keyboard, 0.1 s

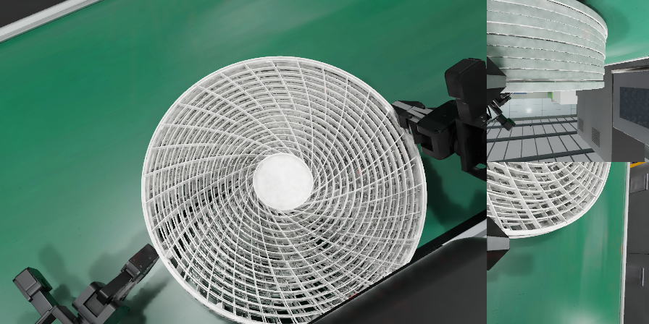R 271 706 346, -43 64 64, 83 0 56, 0. L -149 717 99, 65 0 76, 0 -100 0, 0. Camera 836, 0 94 34, 100 0 0

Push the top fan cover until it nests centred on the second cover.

R> d3 r2 w2 L> a3 r1 s2
